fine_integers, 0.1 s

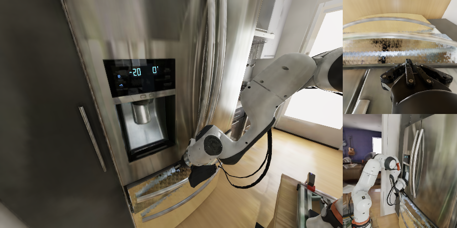R 593 200 -32, 56 -11 -82, 21 98 2, 0. Camera 265 549 514, 67 -61 -41, -68 -73 -3
59252,19955,-3217,2753,25207,-622,0

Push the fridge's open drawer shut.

62414,19728,-3451,2832,24716,-577,42
